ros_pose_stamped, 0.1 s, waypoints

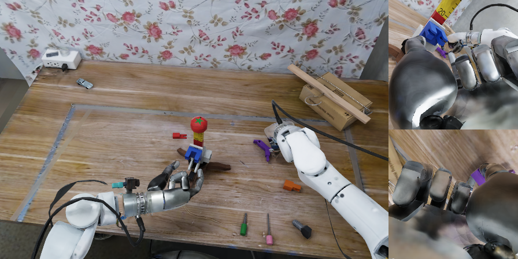R 612 -272 20, -1 -1 -100, -100 5 1, 14, tips 34 -147 241, 32 -170 241, 29 -143 144, 51 -138 138, 63 -148 117. L 449 9 164, 95 -30 0, -30 -95 0, 55, tips -49 138 232, -47 203 231, -14 157 133, 6 159 130, 23 168 117. Camera 36 -36 891, 60 4 -80, 6 -100 0
right_pose: {position: {x: 0.6119, y: -0.2717, z: 0.0202}, orientation: {x: 0.689, y: -0.724, z: -0.002, w: 0.007}}
right_gripper: {position: 0.0136}
right_thumb: {thumb_x: 0.0336, thumb_y: -0.1469, thumb_z: 0.2410}
right_index: {index_x: 0.0320, index_y: -0.1700, index_z: 0.2412}
right_middle: {middle_x: 0.0286, middle_y: -0.1428, middle_z: 0.1444}
right_ring: {ring_x: 0.0508, ring_y: -0.1385, ring_z: 0.1377}
right_little: {little_x: 0.0631, little_y: -0.1483, little_z: 0.1170}
left_pose: {position: {x: 0.4492, y: 0.0090, z: 0.1640}, orientation: {x: 0.698, y: -0.109, z: 0.700, w: 0.106}}
left_gripper: {position: 0.0547}
left_thumb: {thumb_x: -0.0495, thumb_y: 0.1382, thumb_z: 0.2319}
left_index: {index_x: -0.0475, index_y: 0.2035, index_z: 0.2312}
left_middle: {middle_x: -0.0141, middle_y: 0.1572, middle_z: 0.1329}
left_ring: {ring_x: 0.0057, ring_y: 0.1594, ring_z: 0.1299}
left_little: {little_x: 0.0235, little_y: 0.1684, little_z: 0.1171}

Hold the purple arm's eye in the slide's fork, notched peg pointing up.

right_pose: {position: {x: 0.6166, y: -0.2737, z: 0.0446}, orientation: {x: 0.689, y: -0.725, z: -0.003, w: 0.001}}
right_gripper: {position: 0.0000}
left_pose: {position: {x: 0.4489, y: 0.0095, z: 0.1644}, orientation: {x: 0.698, y: -0.110, z: 0.699, w: 0.111}}
left_gripper: {position: 0.0575}
left_index: {index_x: -0.0471, index_y: 0.2025, index_z: 0.2312}
left_middle: {middle_x: -0.0141, middle_y: 0.1573, middle_z: 0.1328}
left_ring: {ring_x: 0.0057, ring_y: 0.1593, ring_z: 0.1300}
